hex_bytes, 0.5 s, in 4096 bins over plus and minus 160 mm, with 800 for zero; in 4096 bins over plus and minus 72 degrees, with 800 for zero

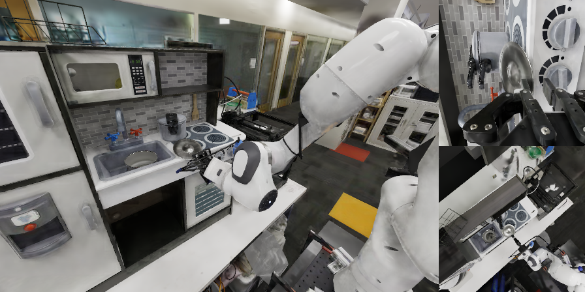R -70 395 599, -61 18 77, 11 98 -14, 26. Camera 910, 2 48 88, 100 -5 0

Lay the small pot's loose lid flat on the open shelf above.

7FE7468399178037F7B39
